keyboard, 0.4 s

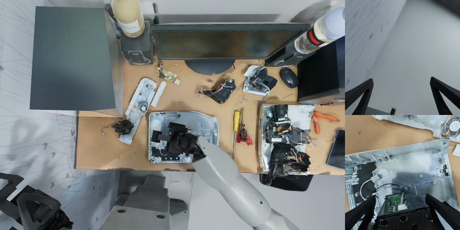R -15 888 -46, -42 91 6, 18 2 98, 78. L -306 400 -115, -2 -73 69, 90 -31 -31, 90. Camera 957, 0 100 5, 100 0 0

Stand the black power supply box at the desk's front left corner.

R> a63 r41 s25 q19 x41 L> x1
